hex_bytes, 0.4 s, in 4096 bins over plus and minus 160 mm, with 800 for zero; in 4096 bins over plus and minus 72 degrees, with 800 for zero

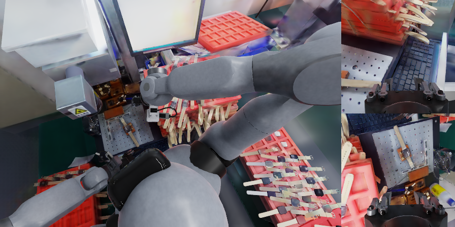R -147 635 323, -38 88 28, -92 -35 -17, 51. L -168 894 142, 52 71 48, 66 2 -75, 47. Camera 1166, -1 92 40, 100 1 0

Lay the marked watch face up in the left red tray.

8008008008008008006FAB964458AD95A8EC6A0793
